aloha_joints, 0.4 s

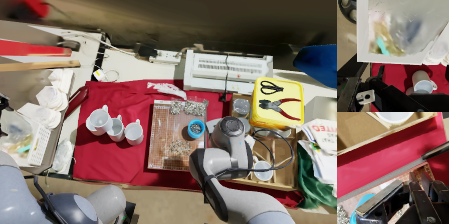R joints 16 -23 6 -159 3 134 -56, 328 -119 162, -4 -2 -100, -97 24 3, 15. L joints 48 -23 10 -130 4 107 132, 219 622 350, 0 0 -100, 97 25 0, 88. Camera 70 6 1212, 35 9 -93, 25 -97 0
[0.830, -0.402, 0.178, -2.270, 0.062, 1.862, 2.301, 1.00, 0.284, -0.395, 0.104, -2.778, 0.053, 2.344, -0.984, 0.17]

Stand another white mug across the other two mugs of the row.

[0.830, -0.402, 0.178, -2.270, 0.062, 1.862, 2.301, 1.00, 0.139, -0.492, 0.057, -2.862, 0.047, 2.378, -0.825, 0.17]
